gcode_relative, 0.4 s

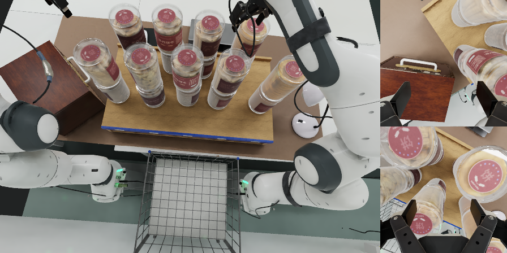R 496 -165 480, 8 10 -99, 44 -89 -6, 88. L 491 437 482, -2 -8 -100, -56 -83 8, 88. Camera 2 -1 970, 27 -2 -96, 8 -100 4

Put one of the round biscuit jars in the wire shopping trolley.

T1 G91 G1 X-12.6 Y44.9 Z0.1 A1.4 B-1.6 C4.4 S87.7
T2 G91 G1 X-8.8 Y-2.6 Z-0.4 A-0.6 B-0.9 C-7.0 S87.6
